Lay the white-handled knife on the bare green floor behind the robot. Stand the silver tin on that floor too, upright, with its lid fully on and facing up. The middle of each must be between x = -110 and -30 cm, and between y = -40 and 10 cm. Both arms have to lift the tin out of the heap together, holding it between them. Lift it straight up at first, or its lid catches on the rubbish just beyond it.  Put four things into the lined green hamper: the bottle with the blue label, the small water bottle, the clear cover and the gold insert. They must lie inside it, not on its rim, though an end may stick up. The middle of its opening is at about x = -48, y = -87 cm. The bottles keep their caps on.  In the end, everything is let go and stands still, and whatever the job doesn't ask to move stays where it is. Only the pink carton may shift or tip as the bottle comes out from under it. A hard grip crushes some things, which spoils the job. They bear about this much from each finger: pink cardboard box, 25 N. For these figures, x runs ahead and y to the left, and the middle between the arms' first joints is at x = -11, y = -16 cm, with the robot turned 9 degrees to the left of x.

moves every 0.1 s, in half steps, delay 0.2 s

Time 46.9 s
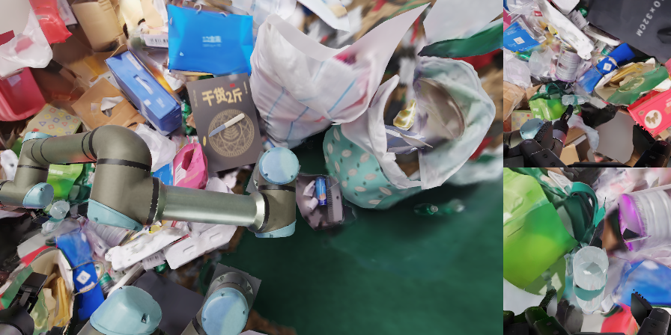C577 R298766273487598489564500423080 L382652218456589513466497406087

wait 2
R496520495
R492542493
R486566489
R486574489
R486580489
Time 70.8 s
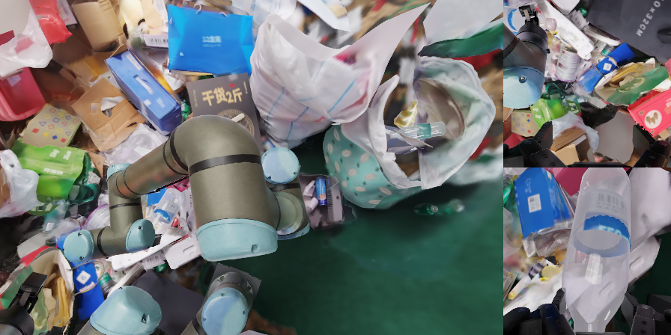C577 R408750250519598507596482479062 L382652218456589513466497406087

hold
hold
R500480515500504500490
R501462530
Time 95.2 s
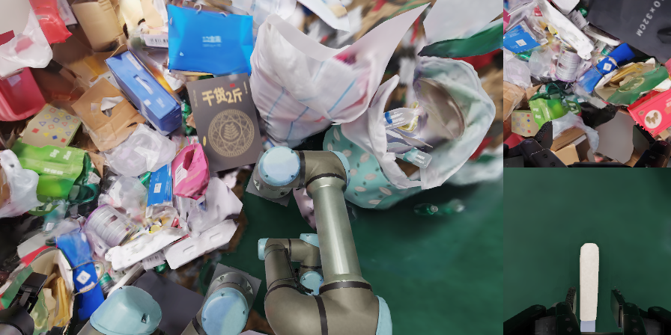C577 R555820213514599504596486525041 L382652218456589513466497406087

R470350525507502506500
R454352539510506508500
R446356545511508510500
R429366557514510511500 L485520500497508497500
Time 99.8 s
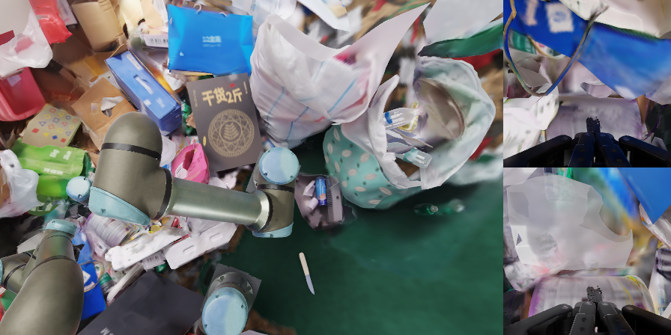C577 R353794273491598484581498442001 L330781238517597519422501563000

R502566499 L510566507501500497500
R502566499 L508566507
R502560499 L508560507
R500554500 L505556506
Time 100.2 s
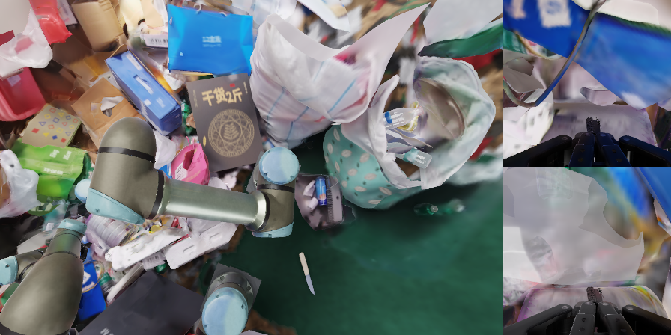C577 R353805273491598484581498442001 L331792239518597519422502563000

R502538499 L505540506
R502528499 L504530505
R502520499 L502518504
R499520498 L502518504
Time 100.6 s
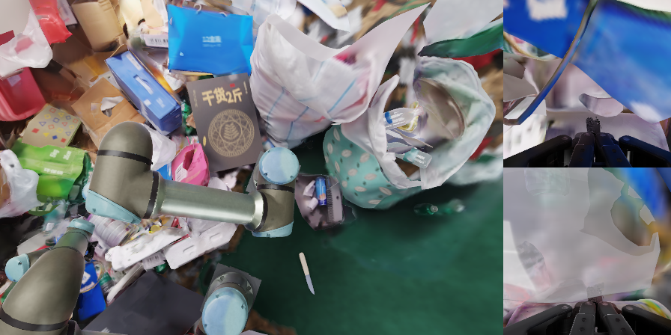C577 R353814272491598484581498442001 L332800240518596519422502563000

R500514500 L501512502
R500506500 L501506502
hold
hold
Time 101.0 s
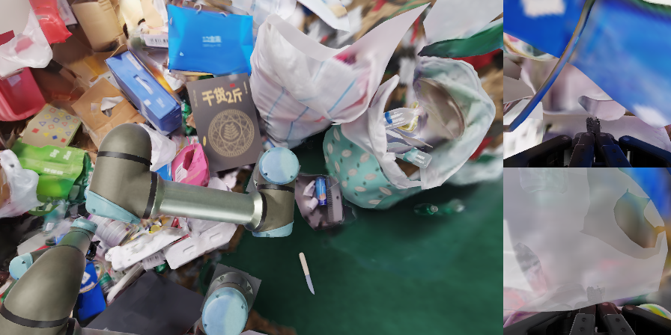C577 R353817272491598484581498442001 L333803241518596519422502563000

hold
R500500500 L501502502
R499500498
R498500496 L502502504
R498498496 L503502503
R498498496 L504502505
R498498496 L503502503
R496498495 L503502503
R496498495 L503502503
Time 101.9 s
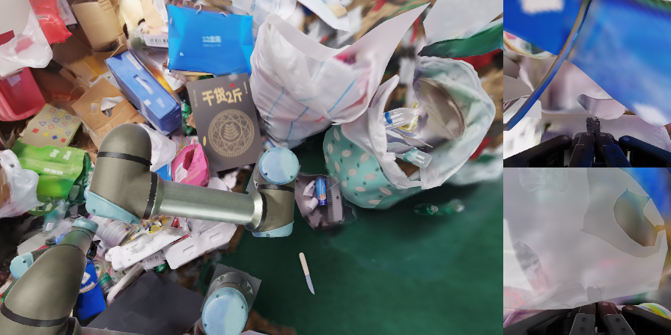C577 R353816272491598484581498442001 L333803242518596519422502563000

R496498495 L503502503
R498498496 L503502503
R498498495 L503502503
R498498495 L503502503
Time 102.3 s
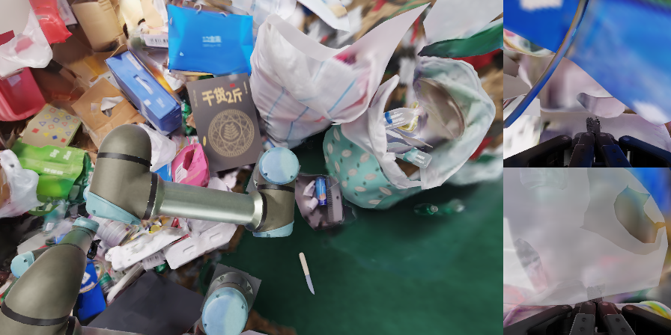C577 R353816271491598484581498442001 L333804242518596519422502563000

R496498495 L503502503
R496484495 L506488504
R495468494 L506476504
R495448494 L506456504
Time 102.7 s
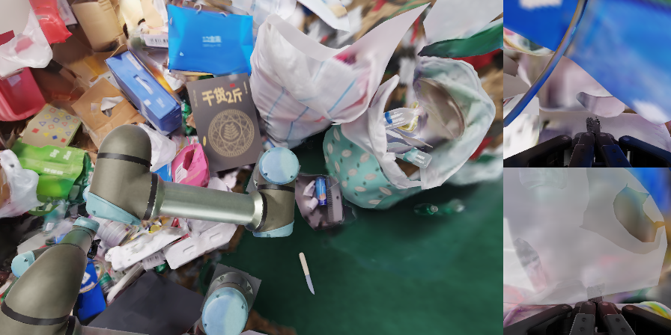C577 R353816271491598484581498442001 L333804242518596519422502563000

R492438493 L504446505
R492424493 L505430506
R492414493 L505422506
R494412492 L508422507
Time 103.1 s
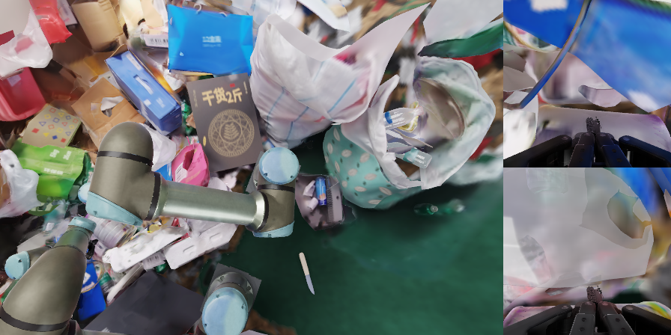C577 R353809271492598484581497442001 L333796242518597519422502563000

R496420491 L510428507
R498432490498500505500 L511440506500502500500
R499438489 L512448508
R498460490 L511472506
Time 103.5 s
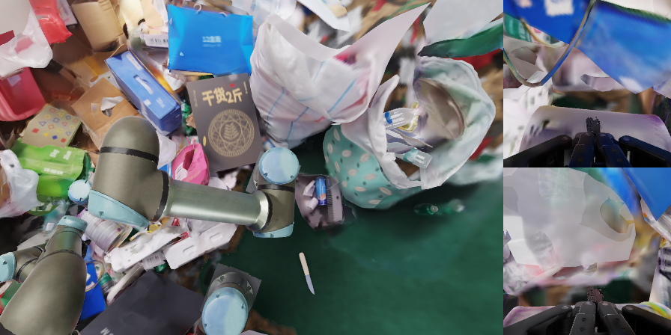C577 R353796271492598484581497441001 L334783242517597519422502563000

R494476492 L510486507
R492490493 L507500506
R491490491 L507500506
R491490491 L507500506
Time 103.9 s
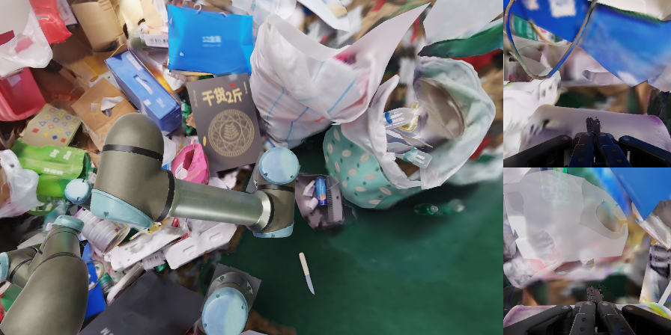C577 R354791271491598484581498441001 L334778242517597519422501563000

R491490491 L507500506
R491490491 L507500506
R491490491 L505500506
R491490491 L505500506
R491490491 L505500506
R492490493 L507500506
R492490493 L507500506
R498476490496502502500 L511486506501504497500
R502460490 L516472506
R518444487496504502500 L529452506499506498500
R529438487496504502500 L540446506497506499500
R549426482495508502500 L558432507495510498500
R561418479493510503500 L568426504494512496500
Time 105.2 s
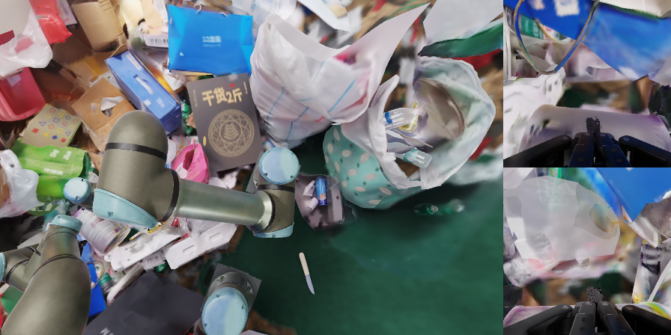C577 R357785270491598484580497440001 L337772242518597518424502565000

R575410477491512504500 L581416505494514496500
R580406477491514504500 L585414503495516498500
R584406477491514504500 L589412503495516498500
R584406477491514504500 L589414503495516498500
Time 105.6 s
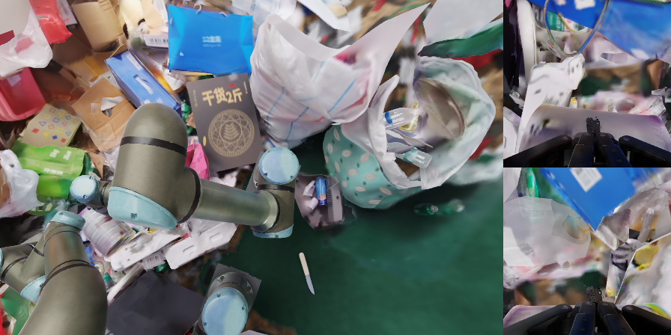C577 R371773268491598481575494435001 L348759242519597512428505569000

R583408475491514504500 L589414503495516498500
R583408475493516503500 L591416502495516498500
R583410475494516505500 L591416502496516500500
R586410476494516505500 L592418500496516500500
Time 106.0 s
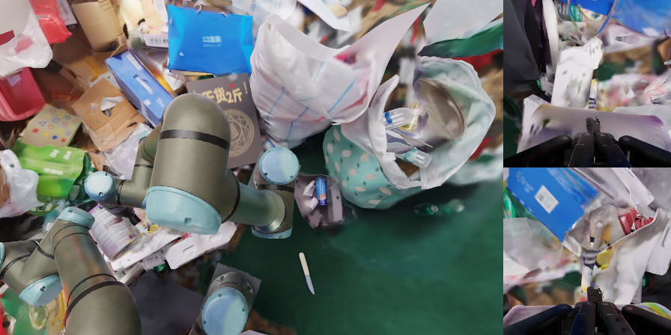C577 R388758265489597478569492428001 L363743242520598507435508576000

R585408474494516507500 L592418500497518499500
R585408474496516506500 L592418500497518499500
R586410476496516506500 L594418499498518501500
R584410477499516507500 L594420499498518501500
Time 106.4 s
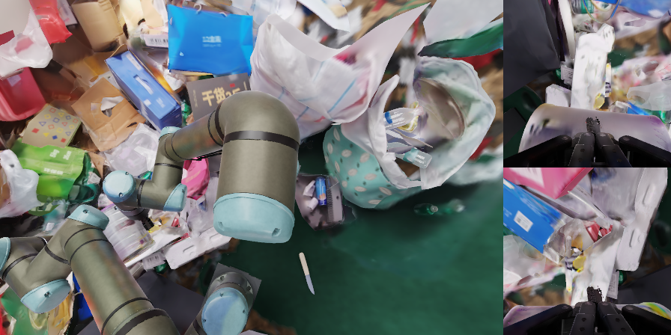C577 R405743262486596477561490421001 L378728241520598502443510582000

R584412477499516507500 L592422500500518500500
R582412478501516506500 L591424498502518499500
R583414480501516506500 L592424500504518500500
R584412481502518505500 L592424500504518500500
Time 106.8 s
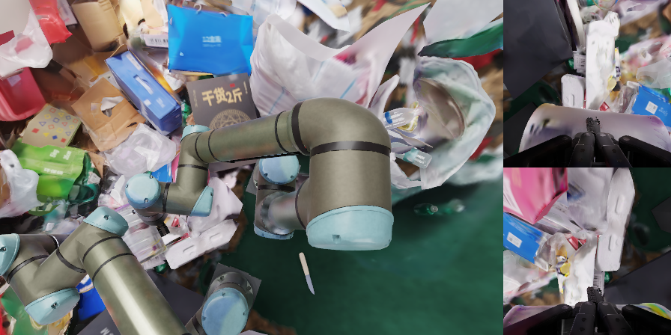C577 R421729258482596478553491415001 L393713241518598499452510587000

R586412481503518507500 L595424501504518500500
R588412482505518506500 L594426499505518498500
R587410482505518506500 L594424499505518498500
R587410482506518504500 L594424499507518497500
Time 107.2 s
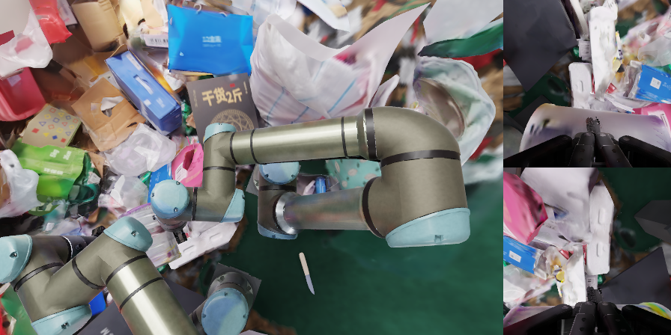C577 R438715255478596483543493410001 L408699241517599500462507592000

R587410482505518502500 L595424501505518498500
R588410482505516502500 L595426501507518497500
R588410482503516503500 L595426501505518496500
R588410482503516501500 L595428501506518495500
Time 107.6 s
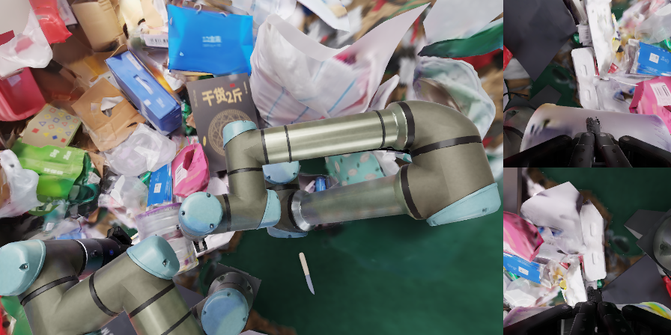C577 R455701252477597489533498406001 L424685240517598501473504596000

R587414482503516501500 L592428500504516494500
R583416484502516499500 L590430501504516494500
R580418483500514500500 L588432500501514493500
R577420485500514500500 L584436501501514493500
